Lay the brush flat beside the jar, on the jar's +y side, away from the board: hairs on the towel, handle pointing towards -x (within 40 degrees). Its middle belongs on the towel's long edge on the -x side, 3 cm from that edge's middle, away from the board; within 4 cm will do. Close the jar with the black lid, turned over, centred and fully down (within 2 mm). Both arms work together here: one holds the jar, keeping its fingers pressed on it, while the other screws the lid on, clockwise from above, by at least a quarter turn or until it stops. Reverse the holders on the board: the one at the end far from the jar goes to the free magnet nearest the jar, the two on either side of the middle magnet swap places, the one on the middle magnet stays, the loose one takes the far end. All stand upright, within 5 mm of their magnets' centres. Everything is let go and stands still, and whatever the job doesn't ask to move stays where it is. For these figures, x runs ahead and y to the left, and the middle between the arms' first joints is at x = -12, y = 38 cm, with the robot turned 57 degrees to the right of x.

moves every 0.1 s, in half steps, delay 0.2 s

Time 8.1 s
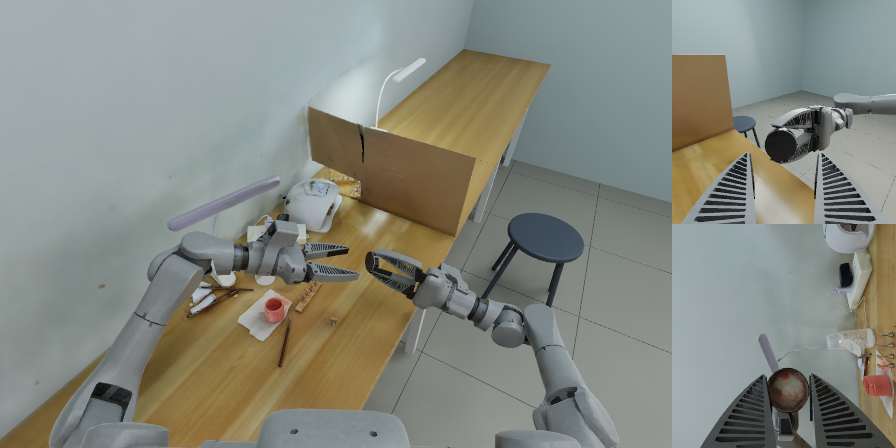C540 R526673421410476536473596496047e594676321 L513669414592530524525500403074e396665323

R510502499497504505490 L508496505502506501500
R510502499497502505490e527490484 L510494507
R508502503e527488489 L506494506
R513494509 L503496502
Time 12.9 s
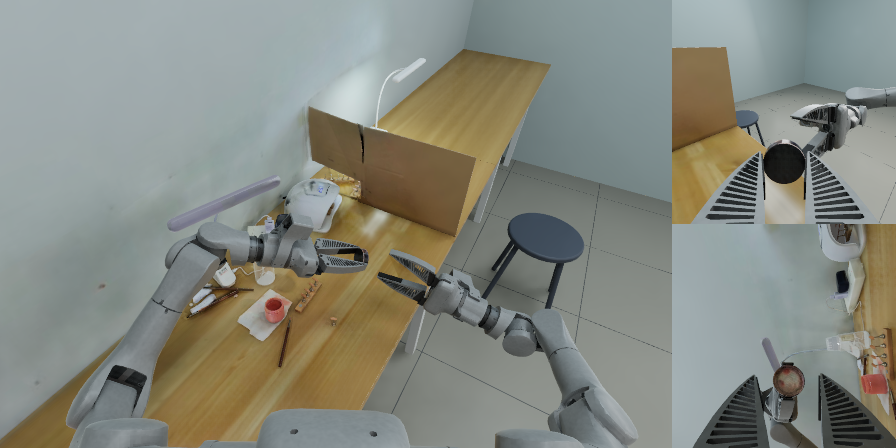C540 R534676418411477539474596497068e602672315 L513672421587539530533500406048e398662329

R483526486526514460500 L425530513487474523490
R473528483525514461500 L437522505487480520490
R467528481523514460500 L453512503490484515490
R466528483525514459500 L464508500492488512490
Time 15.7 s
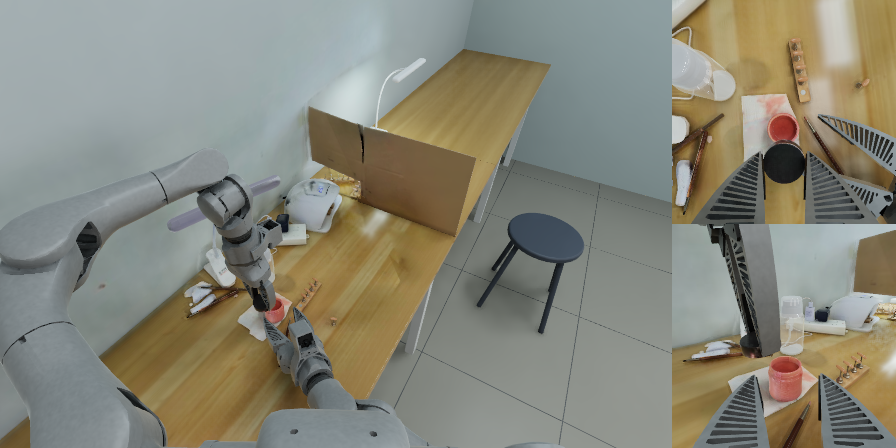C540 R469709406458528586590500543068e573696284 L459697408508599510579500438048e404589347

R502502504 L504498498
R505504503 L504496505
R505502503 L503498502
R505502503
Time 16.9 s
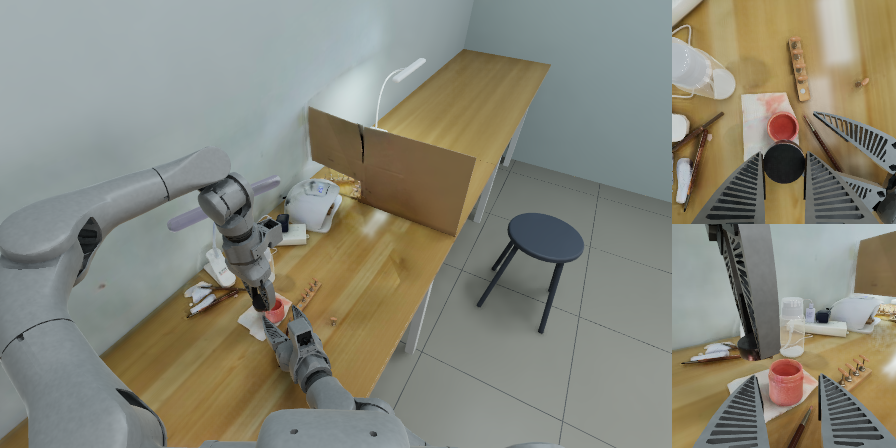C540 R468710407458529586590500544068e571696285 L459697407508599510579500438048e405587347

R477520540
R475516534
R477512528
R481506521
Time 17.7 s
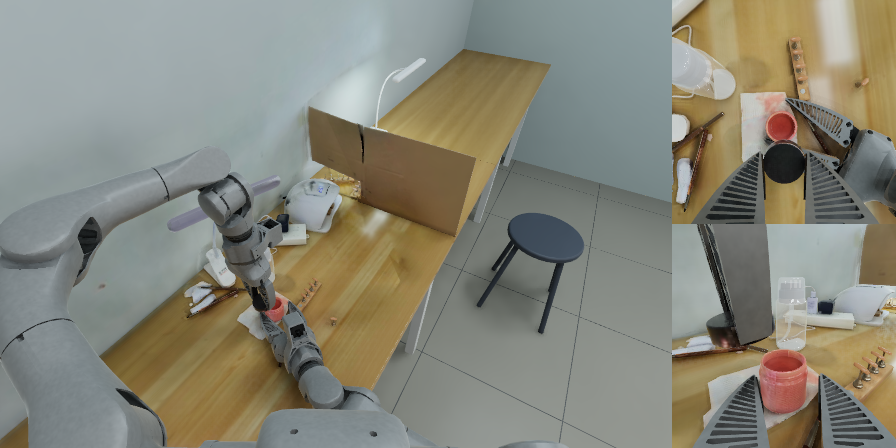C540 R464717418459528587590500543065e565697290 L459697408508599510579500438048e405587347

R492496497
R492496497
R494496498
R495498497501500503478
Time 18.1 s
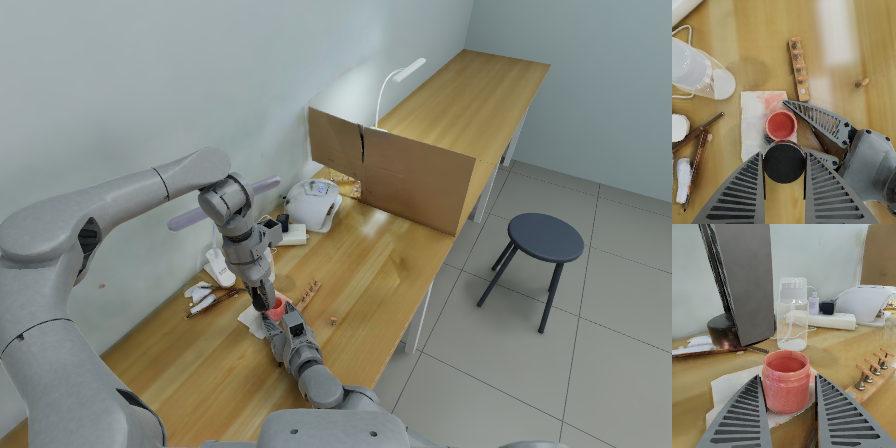C540 R463717418458528586590500544060e565697291 L459697408508599510579500438048e405587347

R497498498502500501478
R498498499500500500485
R500498500500500500486
R502498501500500500486
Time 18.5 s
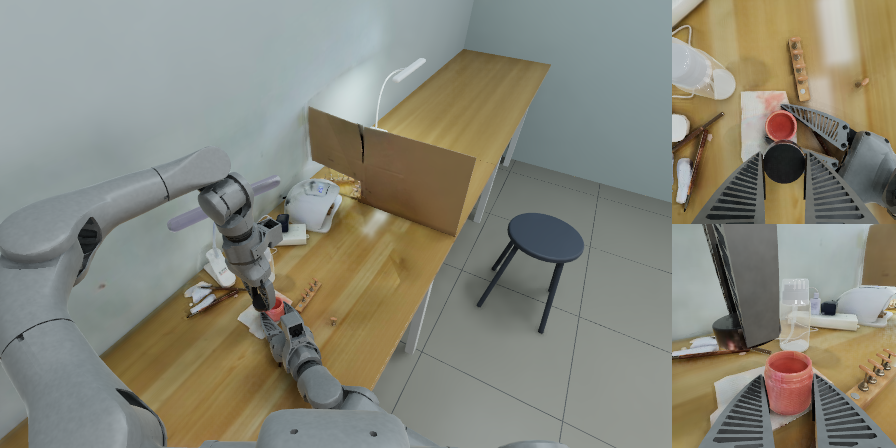C540 R463717418458528586590500544052e565697291 L459697408508599510579500438048e406587347

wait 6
L503500502499506502490
L504502505499510502490
L504502505498514503490
L502502504498516503490
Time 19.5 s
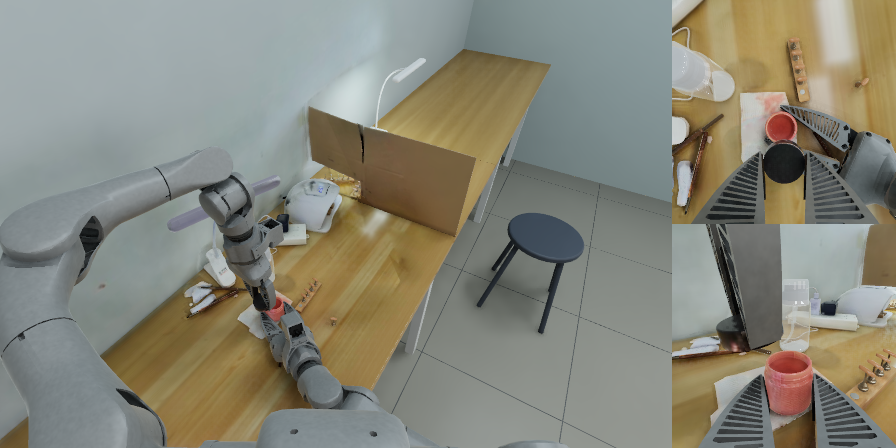C540 R463717418458528586590500544052e565697291 L460697408508599510576500436048e407586348

L507498504498518503490
L505500503498518503490
L506502502498520503490
L506504502498520503490
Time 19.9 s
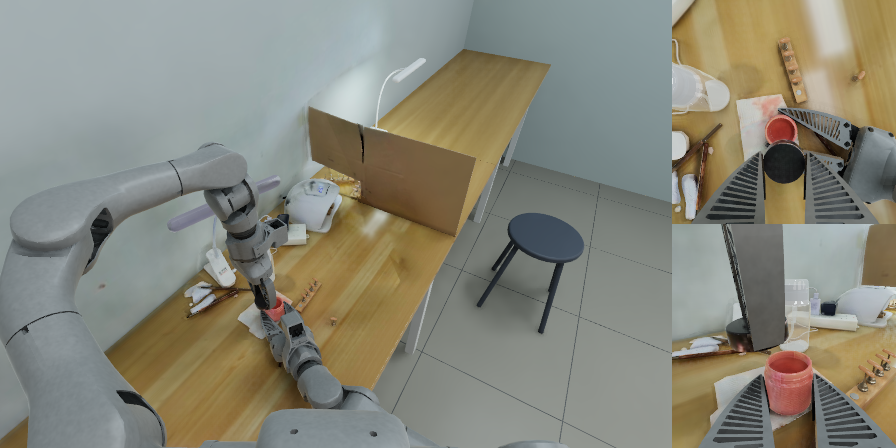C540 R463717418458528586590500544052e565697291 L460698410507599508568501427048e412582349

L507504500498520503490e528480504
L509506501496520502490e534474503
L513496513499522502490
L514498512498524503490
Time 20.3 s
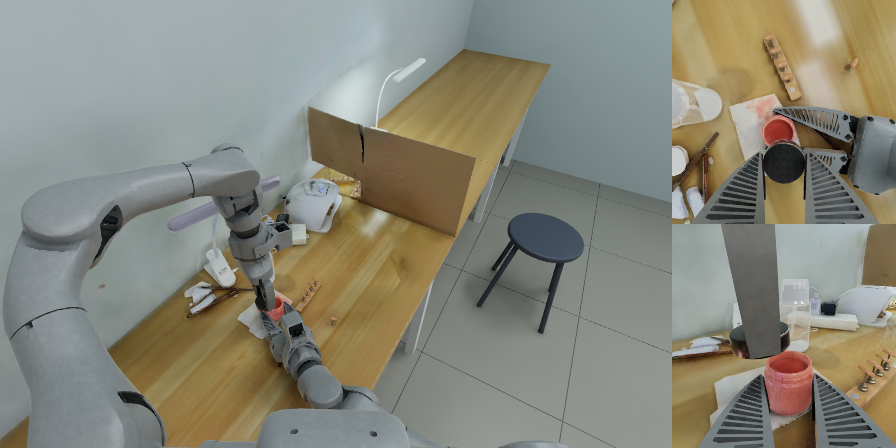C540 R463717418458528586590500544052e565697291 L461700410505600505557501418048e416580350

L512502510498528503490
L513504513498532503490e548476503
L513506513497532505490e550480504
L517500521501534506490
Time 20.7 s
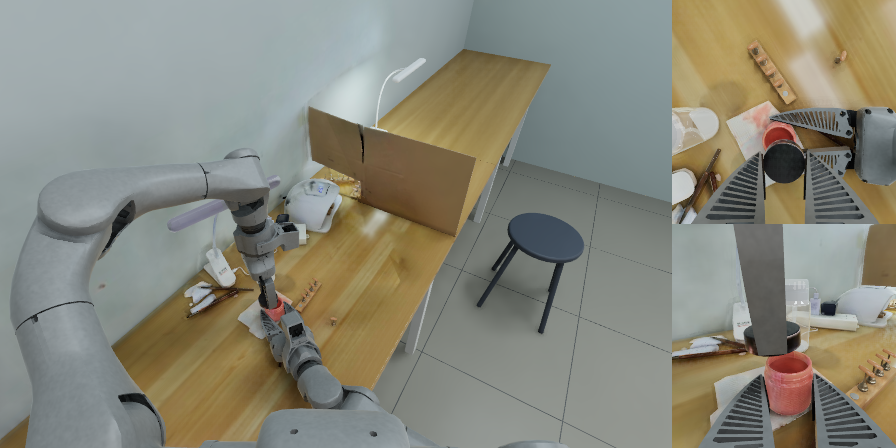C540 R463717418458528586590500544052e565697291 L462701412503600501540500409047e423577351

L513512513499528504490
L509518508498522503490
L506520506499512502490
L503522499
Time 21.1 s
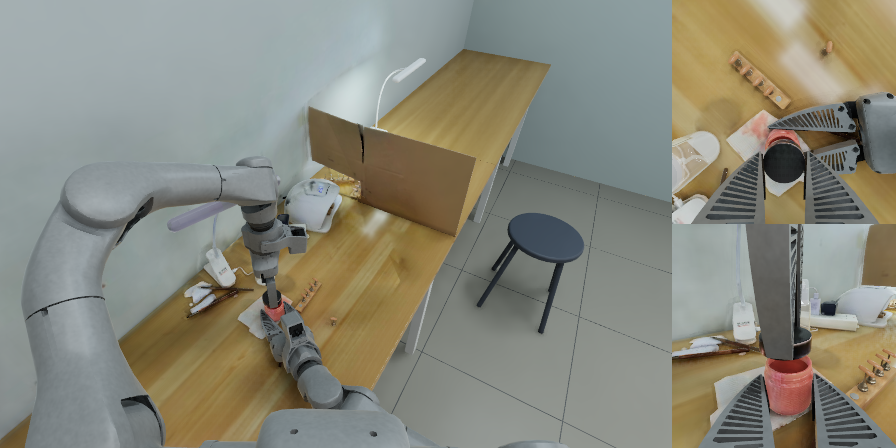C540 R463717418458528586590500544052e565697291 L464702415500600501521501402047e429576352

L500514500
L498508499
L500504500
L500504500
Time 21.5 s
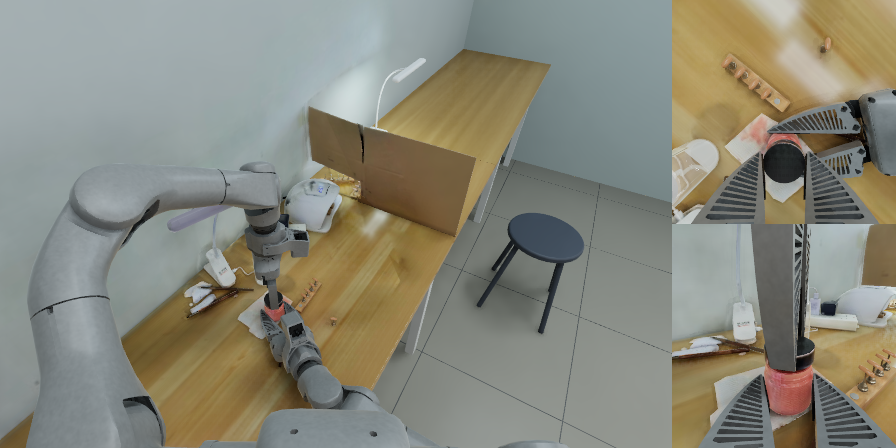C540 R463717418458528586590500544052e565697291 L464705415500600501519501402047e430577353

L500504500
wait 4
L500500500500500500507
L498504499
L500506500
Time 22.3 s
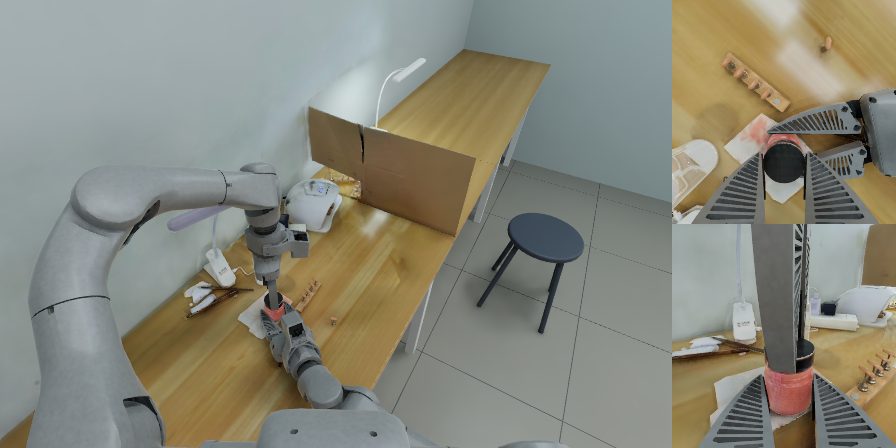C540 R463717418458528586590500544052e565697291 L464705415500600501519501402047e430577353

L499508497
L501508498
L501510498
L501510498
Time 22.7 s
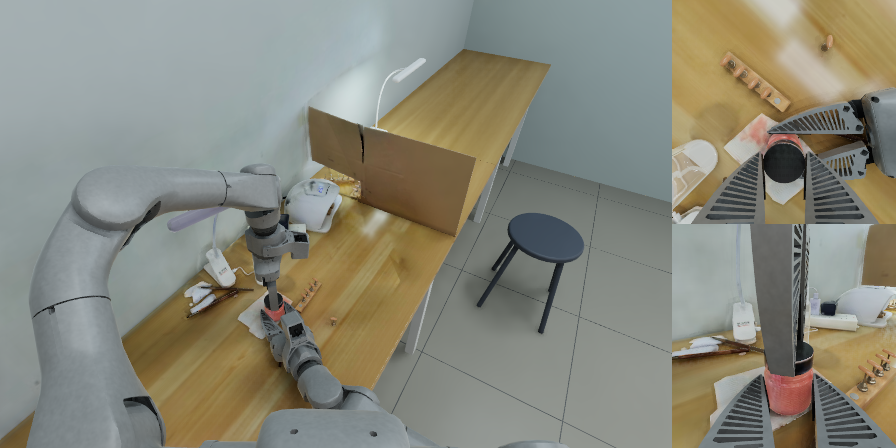C540 R463717418458528586590500544052e565697291 L464706415500600501519501402048e430578353

L501508498
L501508498498512499500
L501508498498522499500
L501504498500528500500
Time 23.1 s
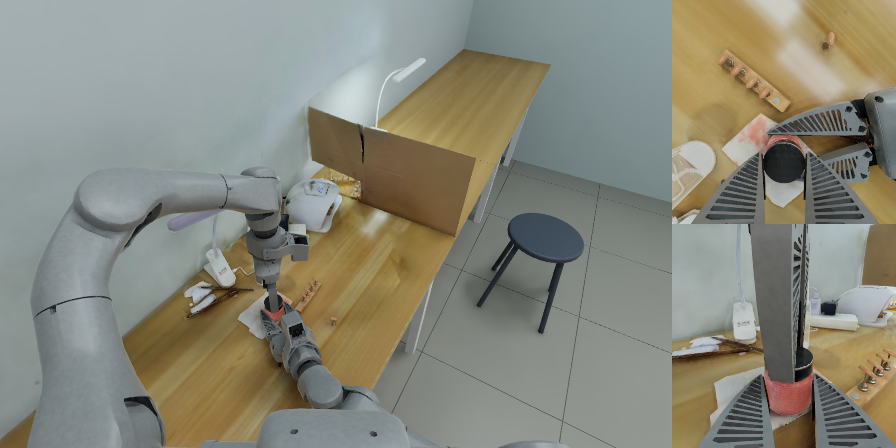C540 R463717418458528586590500544052e565697291 L464708415500600500516500401048e430579354

L501500498500530500500
L501496498500530500500
L501496498501530498500
L501496498501530498500e483500496
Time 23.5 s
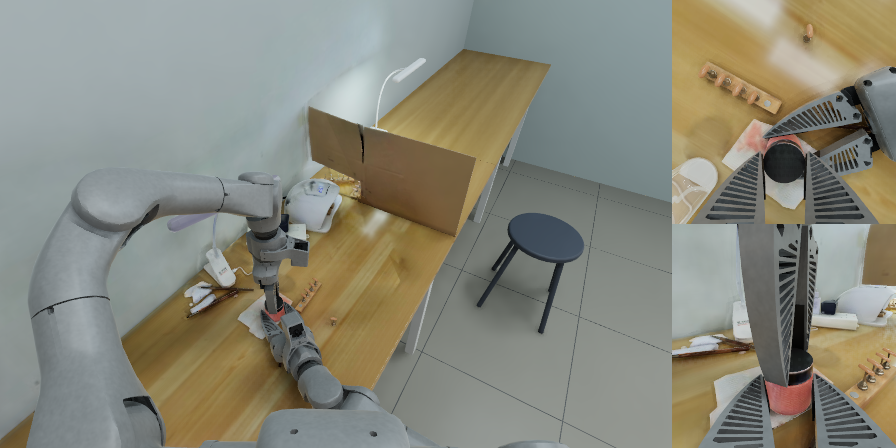C540 R463717418458528586590500544052e565697291 L464709415500600500496500400048e429578353

L499498497498530499500
L501502498498528499500
L501508498500528500500
L499506497500530500500
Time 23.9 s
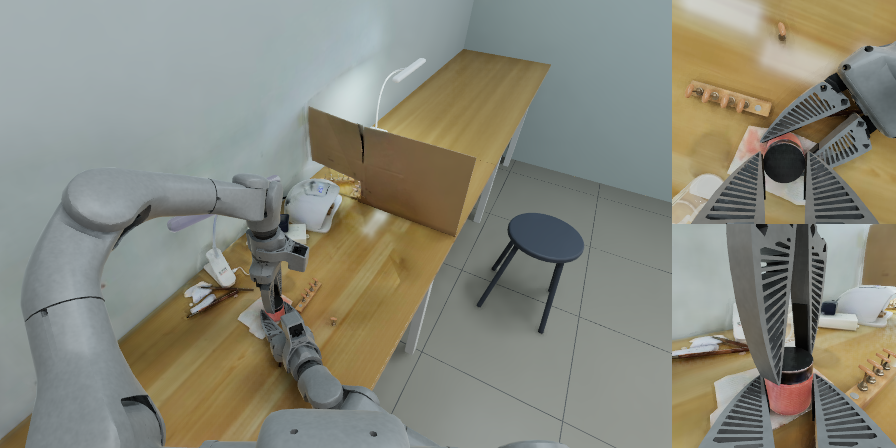C540 R463717418458528586590500544052e565697291 L464709415500600500475500403048e427578353

L499504497500534500500
L499500497498536499500
L498496496498538499500
L499494497500538500500
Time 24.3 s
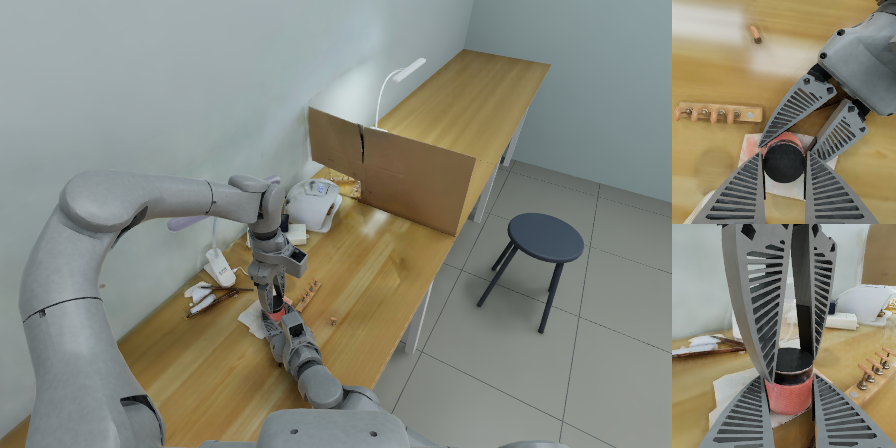C540 R463718418458528586590500544052e565697291 L464709415500600500453500412048e426578353

L499498497500538500500
L498500496498540499500
L499504497498540499500
L499508497500538500500e509504504
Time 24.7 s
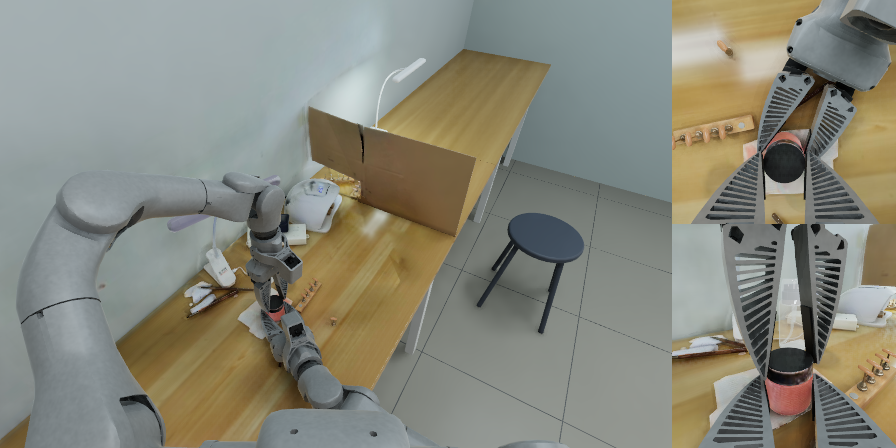C540 R463717418458528586590500544052e565697291 L464708415500600500430500428048e426579353

L498508496500538500500e511502505
L498502496499540502500
L498498496499540502500
L499498497500538500500
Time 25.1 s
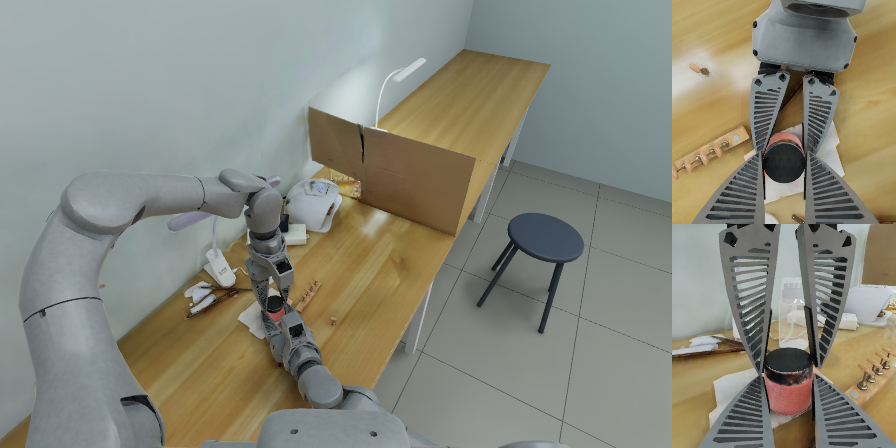C540 R463717418458528586590500544052e565697291 L464709415500600500413500450048e427580354

L499502497498538499500
L499504497498536499500
L499504497500534500500
L499504497499526502500
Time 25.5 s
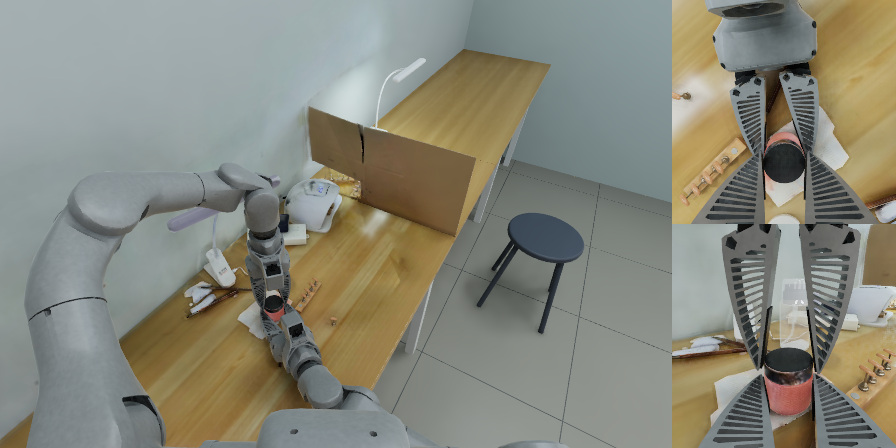C540 R463717418458528586590500544052e565697291 L464709415501600500403501475048e428581355

L499502497499518502500
L499502497500514500500
L499502497500514500500
L499504497500512500500
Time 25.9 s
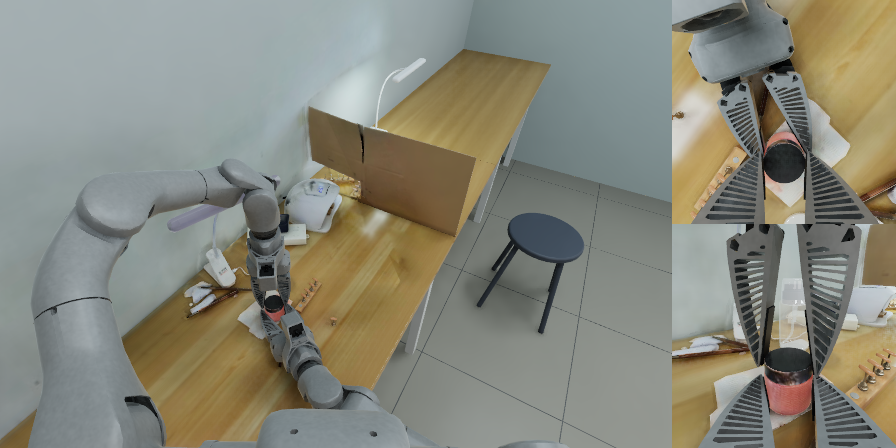C540 R463717418458528586590500544052e565697291 L464709415500600500401500489048e429583356

L499504497499510502500
L499504497497506501500
L498502496
L498502496
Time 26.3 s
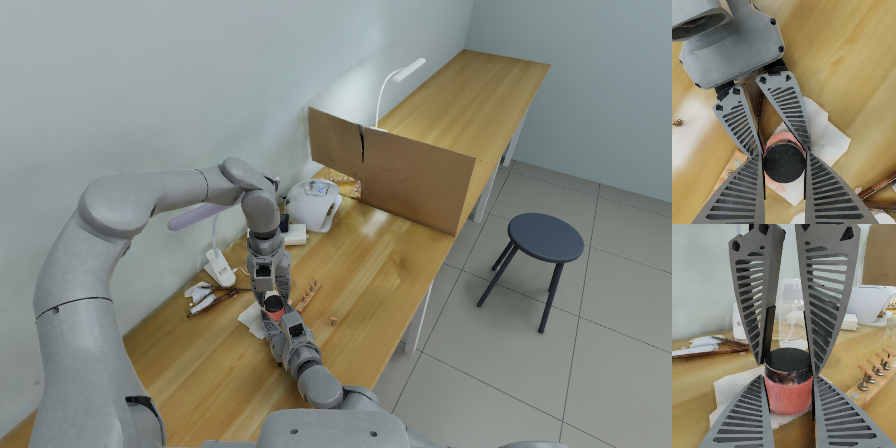C540 R463717418458528586590500544052e565697291 L464709415500600500400500496048e429583356

L499502497
L500500500
hold
L500498500
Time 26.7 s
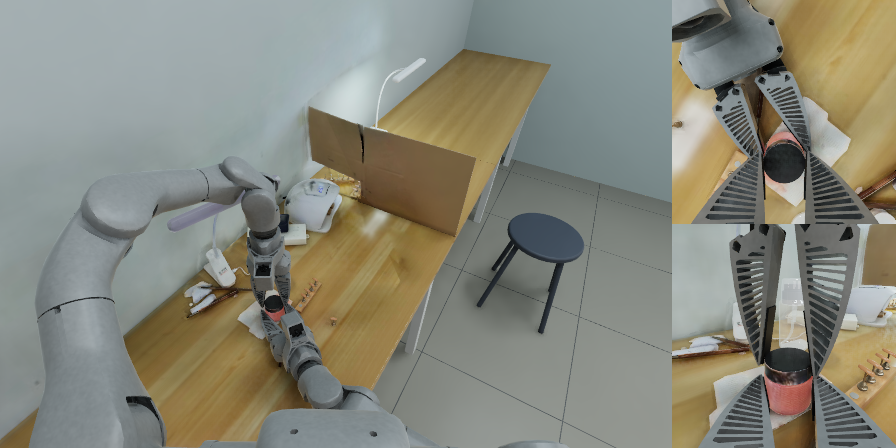C540 R463717418458528586590500544052e565697291 L464709415500600499400500496048e430584356

L501496498
hold
hold
hold
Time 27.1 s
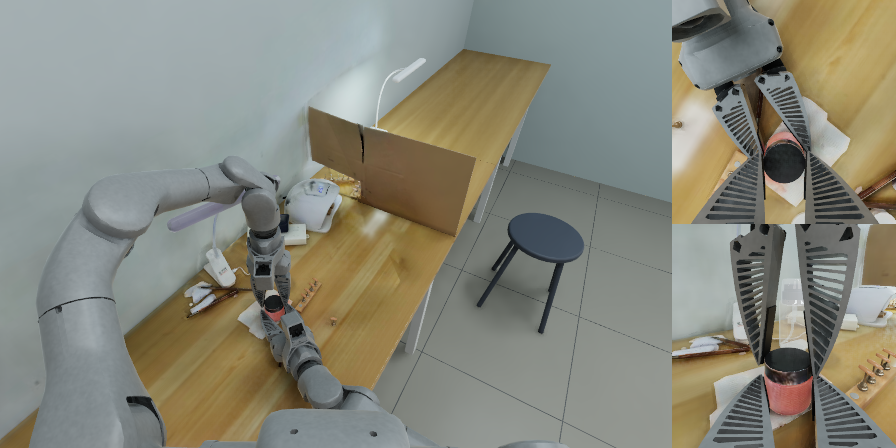C540 R463717418458528586590500544052e565697291 L464709415500600499400500496048e430584356

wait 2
L501498498500500500514
L501498498500500500510
L500498500500500500506
R500504500
R500504500
R500504500
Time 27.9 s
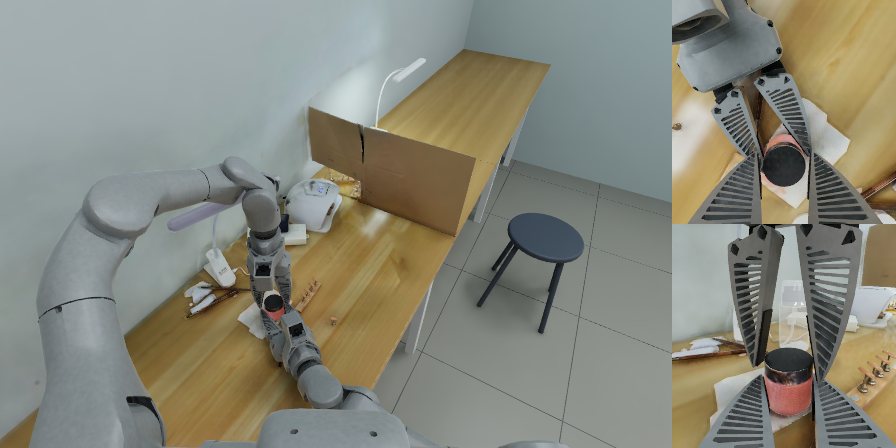C540 R463717418458528586590500544052e565697291 L463709415500600499400500497057e430583356

R501504498 L501496503501470498500
R501504498 L501494503501442498500
L492496505501428503500
L494494506501424503500
L493498503501424503500
L492502502501424503500
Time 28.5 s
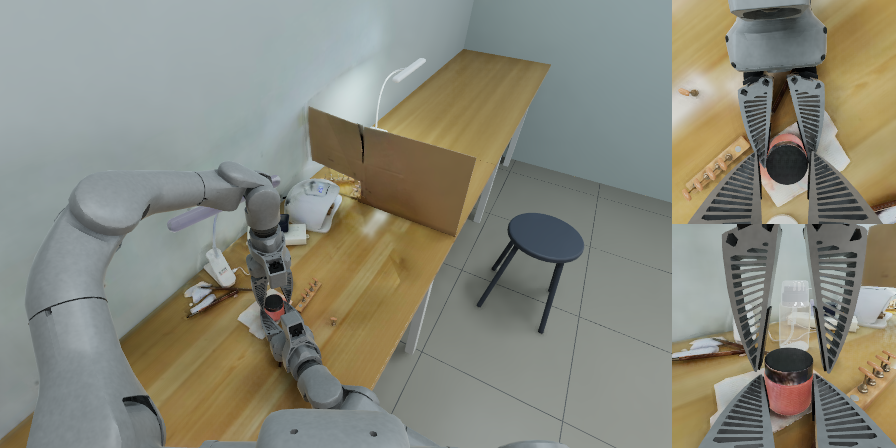C540 R463717418458528586590500544052e565697291 L465707415501600499413501451057e428580354

L490504501501434503500
L492506502501444503500
L494504501502458501500
L497502501502468501500
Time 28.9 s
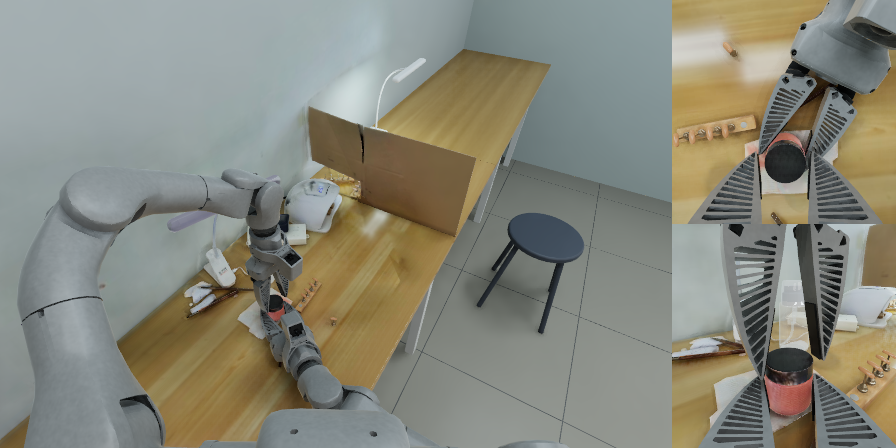C540 R463717418458528586590500544052e565697291 L464708415501600499445500416057e428577352

L500500500500482500500
L499502502500490500500
hold
hold
